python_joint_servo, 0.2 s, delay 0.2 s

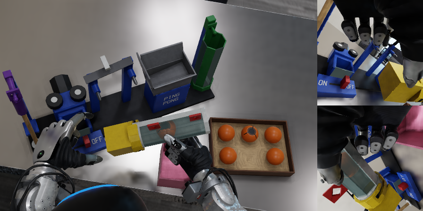R joints 12 -21 -9 -32 57 18 -7, 268 -173 139, 65 51 57, -75 27 61, 46, tips 8 -73 140, 8 -138 138, 15 -88 86, 26 -93 78, 38 -100 70. L joints -32 17 -20 -37 44 38 -36, 294 -28 149, -3 -85 -52, 99 -11 13, 69, tips -4 61 132, -4 155 130, 11 95 81, 26 99 78, 41 103 69. Camera 2 12 865, 40 -24 -89, -34 -94 9
right.servo_j([0.210, -0.359, -0.151, -0.559, 1.000, 0.310, -0.120])
right.gripper.move(0.046)
right.move_thumb(0.008, -0.073, 0.140)
right.move_index(0.008, -0.138, 0.138)
right.move_middle(0.015, -0.088, 0.086)
right.move_ring(0.026, -0.093, 0.078)
right.move_little(0.038, -0.100, 0.070)
left.servo_j([-0.567, 0.305, -0.354, -0.644, 0.770, 0.668, -0.627])
left.gripper.move(0.069)
left.move_thumb(-0.004, 0.061, 0.132)
left.move_index(-0.004, 0.155, 0.130)
left.move_middle(0.011, 0.095, 0.081)
left.move_ring(0.026, 0.099, 0.078)
left.move_little(0.041, 0.103, 0.069)

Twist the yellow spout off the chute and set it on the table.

right.servo_j([0.204, -0.352, -0.141, -0.569, 0.988, 0.302, -0.124])
right.gripper.move(0.000)
left.servo_j([-0.573, 0.297, -0.365, -0.644, 0.766, 0.664, -0.627])
